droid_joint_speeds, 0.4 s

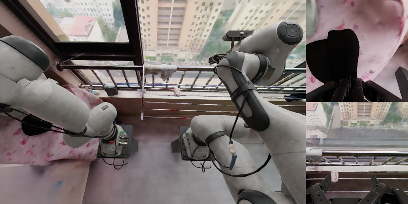R joints -1 -65 -8 -163 -5 127 -5, 351 -349 1254, 49 0 -87, 0 -100 0, 89. L joints 46 5 19 -146 46 156 -3, 184 753 970, -19 32 -93, 39 -84 -37, 10. Camera -119 2 1768, 40 2 -92, 3 -100 -1

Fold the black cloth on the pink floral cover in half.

[0.00, 0.00, 0.00, 0.00, 0.00, 0.00, 0.00, 0.00, 0.18, -0.14, -0.02, 0.29, -1.52, -0.48, 1.39, 1.00]
